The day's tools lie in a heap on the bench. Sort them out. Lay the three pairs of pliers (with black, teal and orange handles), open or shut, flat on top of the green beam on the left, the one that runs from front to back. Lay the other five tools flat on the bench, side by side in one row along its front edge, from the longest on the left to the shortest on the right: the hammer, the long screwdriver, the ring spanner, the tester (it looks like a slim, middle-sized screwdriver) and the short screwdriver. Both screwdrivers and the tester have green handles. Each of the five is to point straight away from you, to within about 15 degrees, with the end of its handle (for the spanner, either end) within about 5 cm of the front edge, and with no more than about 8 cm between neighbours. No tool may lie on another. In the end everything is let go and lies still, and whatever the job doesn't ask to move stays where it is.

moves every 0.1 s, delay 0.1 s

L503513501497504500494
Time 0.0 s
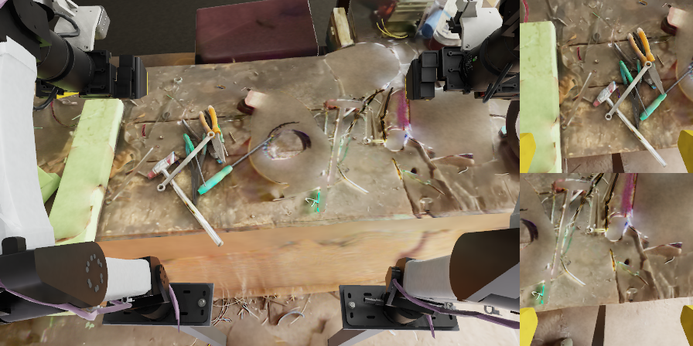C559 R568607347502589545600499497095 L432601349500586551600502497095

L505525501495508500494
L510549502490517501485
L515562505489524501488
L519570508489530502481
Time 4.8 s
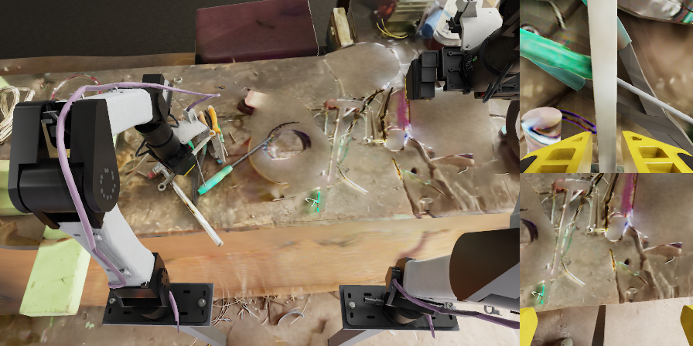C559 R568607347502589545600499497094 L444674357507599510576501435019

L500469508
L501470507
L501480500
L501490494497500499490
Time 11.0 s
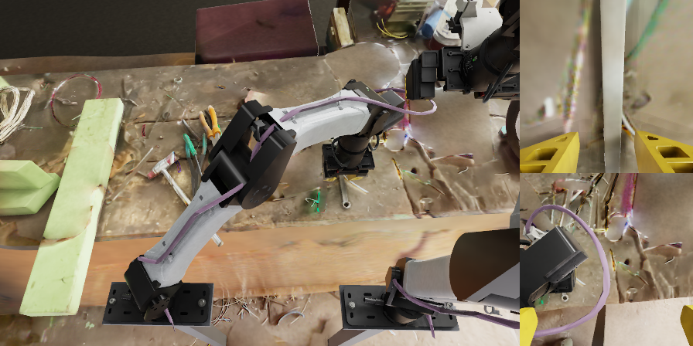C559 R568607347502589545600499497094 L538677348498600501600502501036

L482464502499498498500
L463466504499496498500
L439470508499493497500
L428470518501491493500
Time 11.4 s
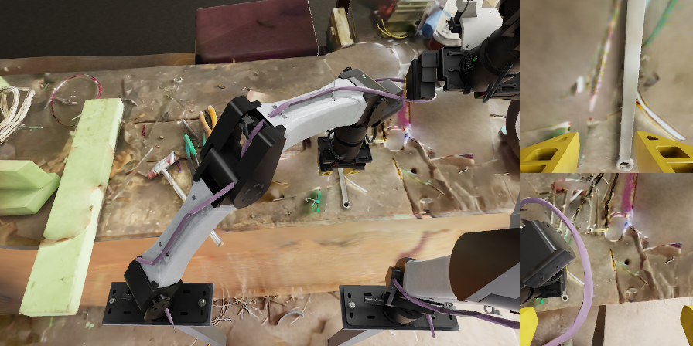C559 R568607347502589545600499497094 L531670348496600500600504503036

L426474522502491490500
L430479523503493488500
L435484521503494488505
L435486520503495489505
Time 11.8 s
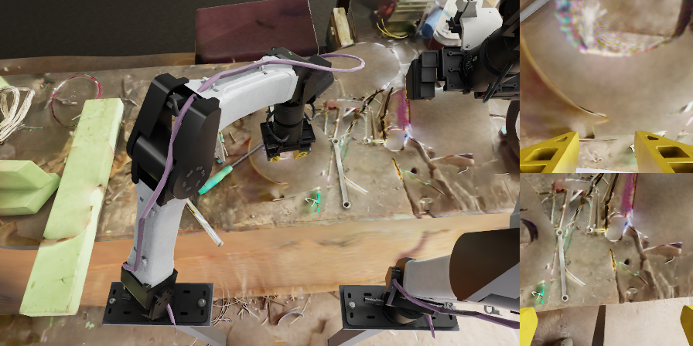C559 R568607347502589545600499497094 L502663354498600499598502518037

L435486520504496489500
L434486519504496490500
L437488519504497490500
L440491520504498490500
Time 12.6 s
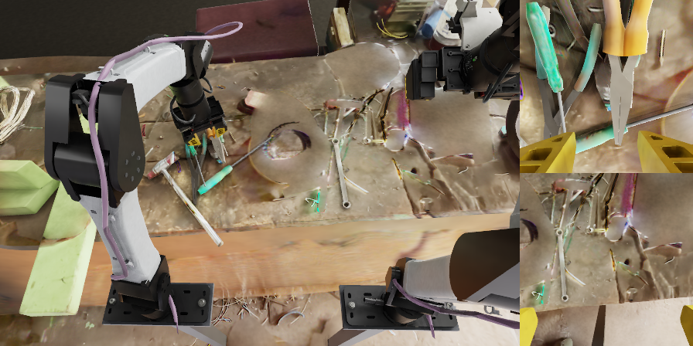C559 R568607347502589545600499497094 L461661367507600502594493535041

L509504506501503495500
L508502504501503495500
L507502503501502496500
L507502503501502496500
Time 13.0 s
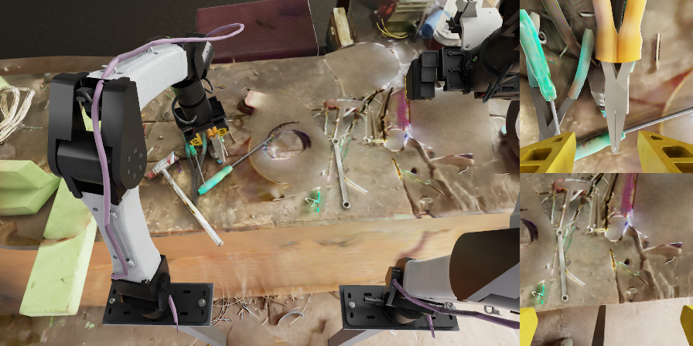C559 R568607347502589545600499497094 L462662368508600503594492533041

L506502502500502496500
L504502501500501497500
L502502500
hold
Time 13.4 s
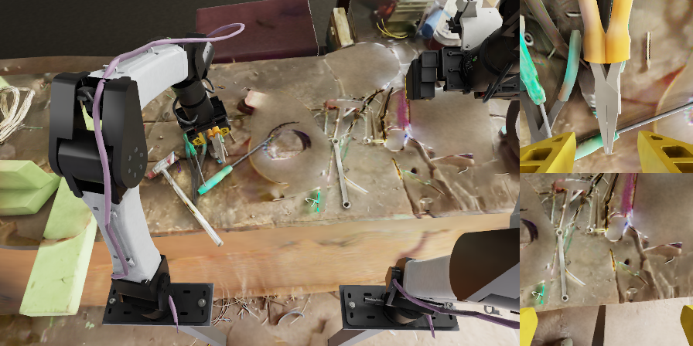C559 R568607347502589545600499497094 L464662368511599503594488531041

hold
hold
hold
hold
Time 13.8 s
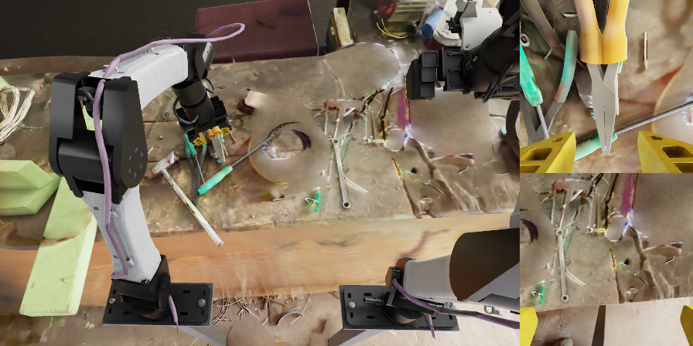C559 R568607347502589545600499497094 L464662368512599503594488531041

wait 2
L501504502498501505500
L502508504496501510500
L502518505496501512500
L502525506496501513500
L498525504498499510500
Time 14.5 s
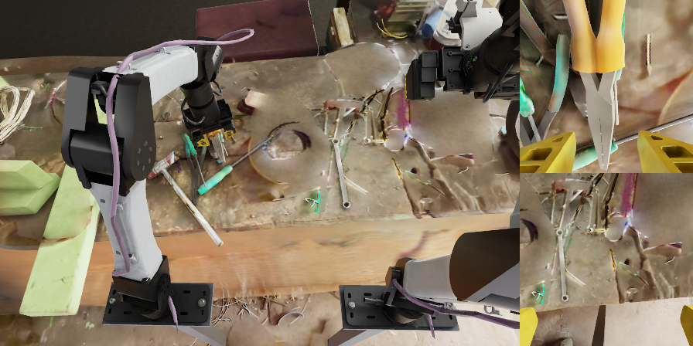C559 R568607347502589545600499497094 L466667369506600499596494529041

L496522506501498507500
L496512507503498504500
L497505505502498503500
L498502503501498503500
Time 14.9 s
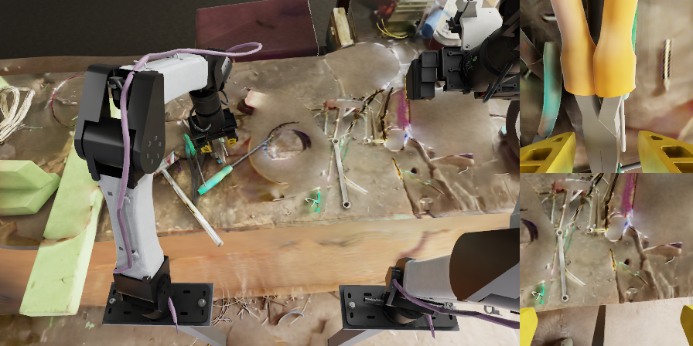C559 R568607347502589545600499497094 L465673369501600498596499528041

L498502502501498503500
L498502501500498503500
L498502501500498503500
L498502500
hold
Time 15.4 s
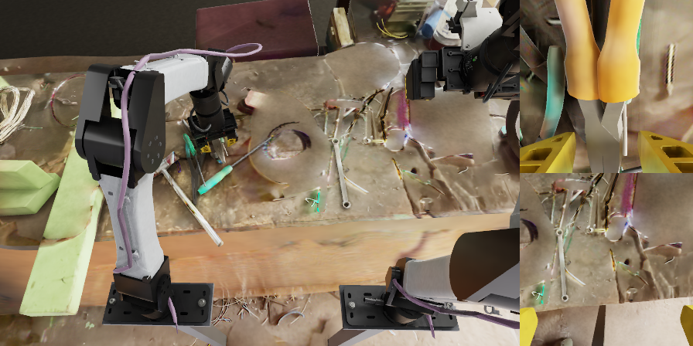C559 R568607347502589545600499497094 L465674370500600498596501529041

L500499501500500501460
L500499501501500500460
L501499501501500500480
L501499502501500500479
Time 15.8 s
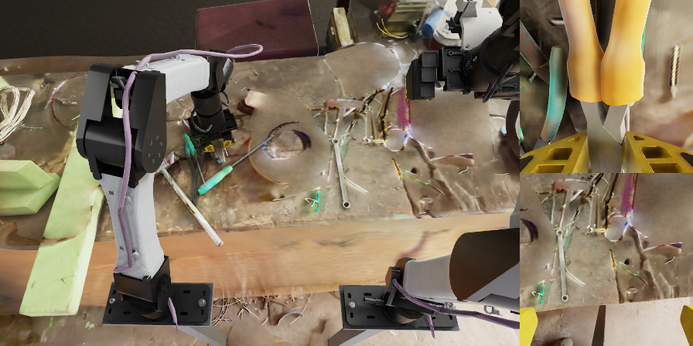C559 R568607347502589545600499497094 L465674369498600498595502530022

L501499501500500500479
L501492500
L500486501
L501478505
L502470508
L503465511
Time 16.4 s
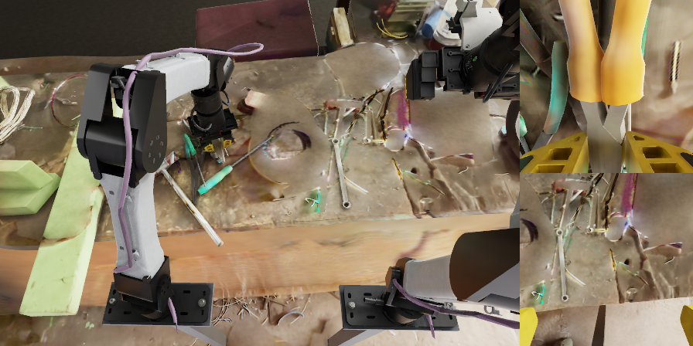C559 R568607347502589545600499497094 L465672369498600496595503530022

L503465511
L502474507
L501484503
L500491500
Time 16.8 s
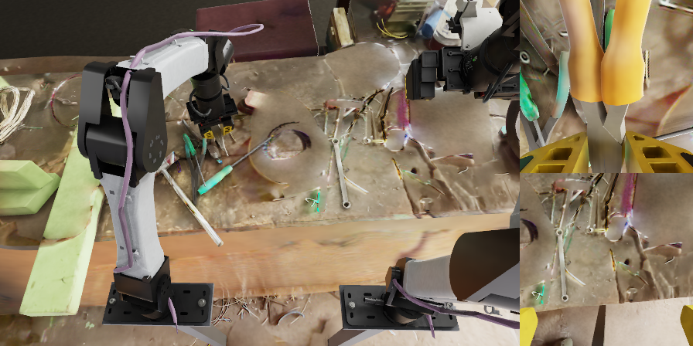C559 R568607347502589545600499497094 L466665372498600498595502530022

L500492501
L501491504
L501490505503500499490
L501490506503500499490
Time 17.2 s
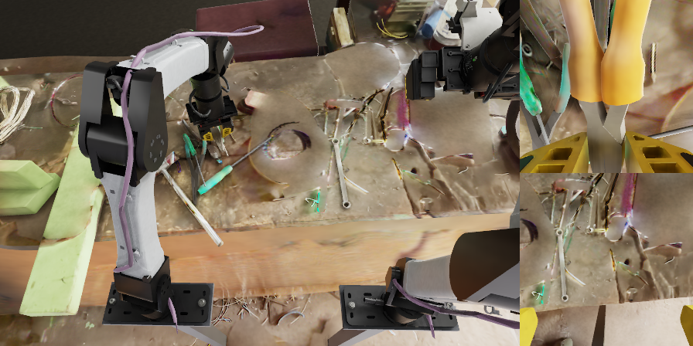C559 R568607347502589545600499497094 L465665371497600496595504530022

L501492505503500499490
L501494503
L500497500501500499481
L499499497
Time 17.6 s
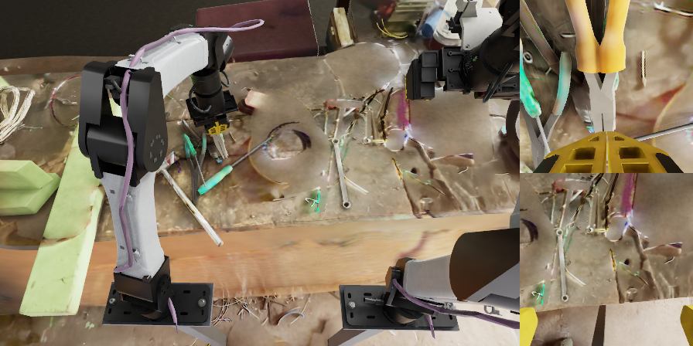C559 R568607347502589545600499497094 L466663373498600499595502530000

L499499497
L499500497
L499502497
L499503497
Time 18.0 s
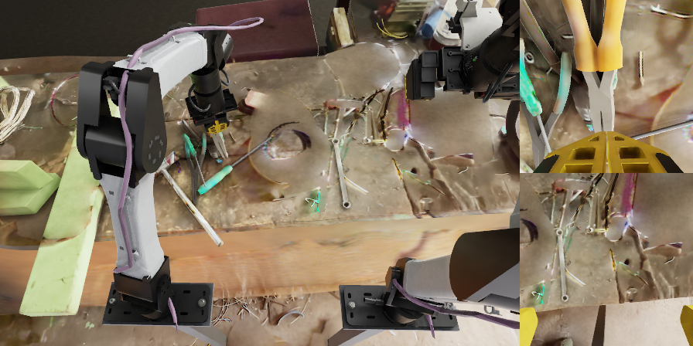C559 R568607347502589545600499497094 L466662373499600500595502530000

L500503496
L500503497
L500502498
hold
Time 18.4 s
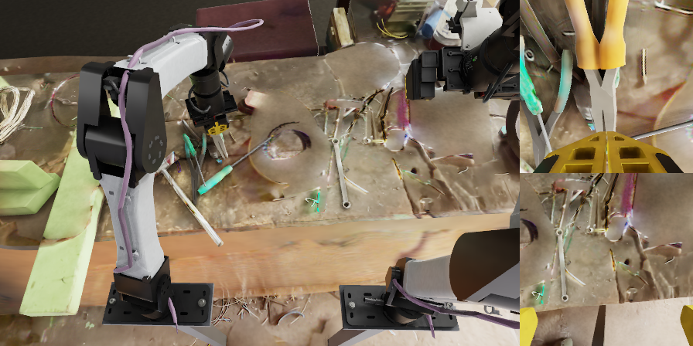C559 R568607347502589545600499497094 L466663373498600499595502530000

hold
L500501500500500500540
L500501500500500500540
L500501500500500500530
L500500500500500500506
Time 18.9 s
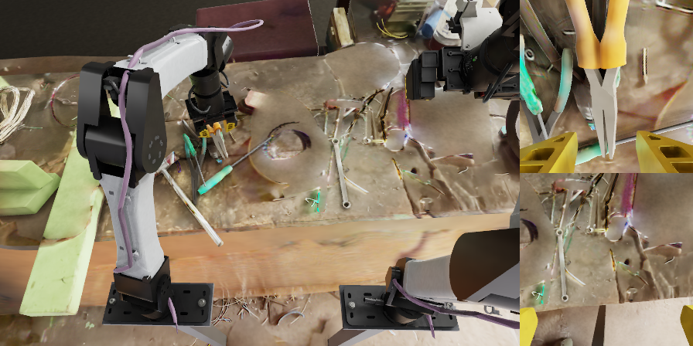C559 R568607347502589545600499497094 L466663372498600498595502530040

hold
hold
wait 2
L499507500500499500492
L499514500501498500492
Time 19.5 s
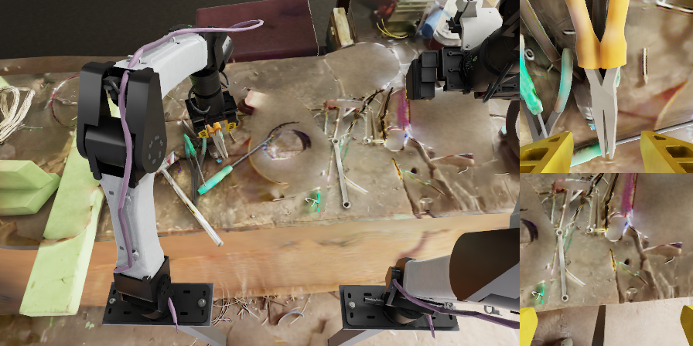C559 R568607347502589545600499497094 L466663372498600498595502530043

L499523500500497500504
L499528502501498500508
L500526505502498499505
L500525505
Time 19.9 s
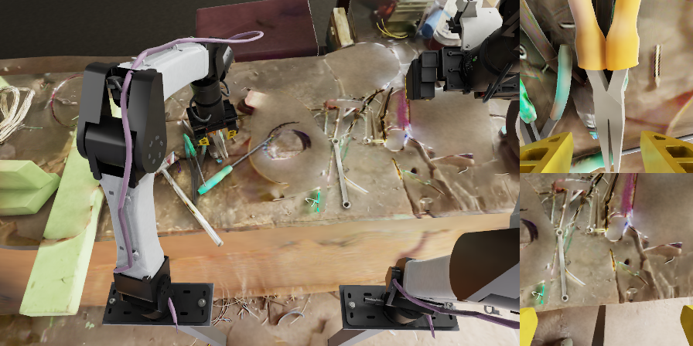C559 R568607347502589545600499497094 L465669371498600498595503530044

L500519506
L500514505
L500511503
L499511501498498501500
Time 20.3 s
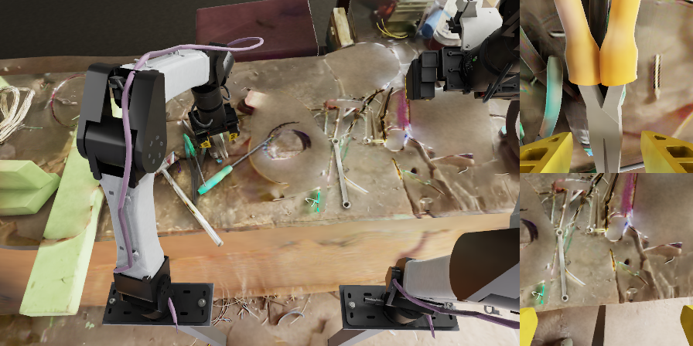C559 R568607347502589545600499497094 L466671372499600501595501531045

L499511499497498501500
L498510499497498501500
L499507499
L499502501
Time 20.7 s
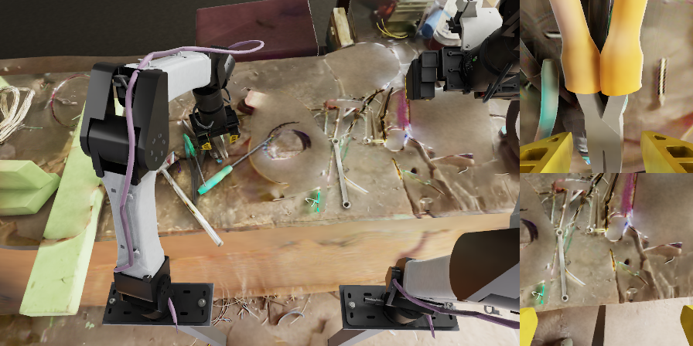C559 R568607347502589545600499497094 L465674372499600499595502532045

L499499501500500500460
L499499501500500500460
L499499501500500500477
L501499502501501500480
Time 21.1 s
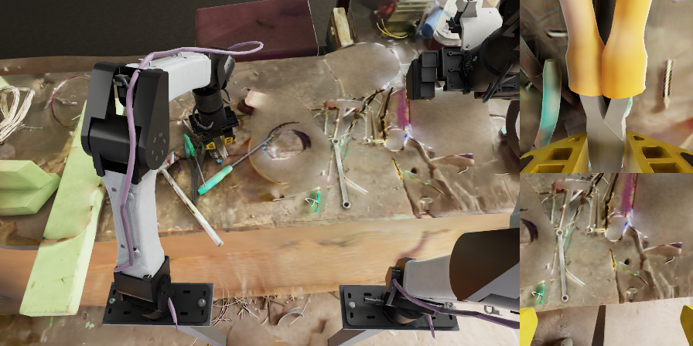C559 R568607347502589545600499497094 L465674372498600498595502533022

L501499502501501500480
L501499502501500500480
L501493501
L501487501
L502478504
L502470508
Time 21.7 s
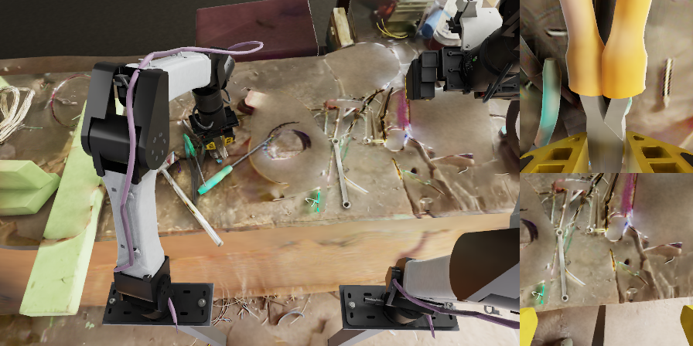C559 R568607347502589545600499497094 L465674371499600497595502533022

L502465512
L502465512
L501475507
L500485502
